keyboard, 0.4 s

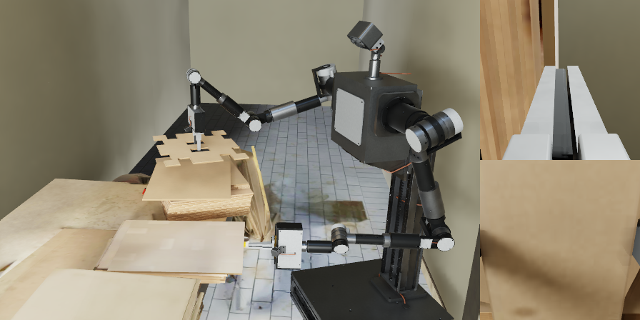R -185 671 2030, 1 100 0, -28 0 96, 59. L 42 830 1448, -100 0 4, 0 -100 0, 0. Base. Camera 913, 0 34 94, 100 0 0

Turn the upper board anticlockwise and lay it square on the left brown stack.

R> x19 L> a36 w3
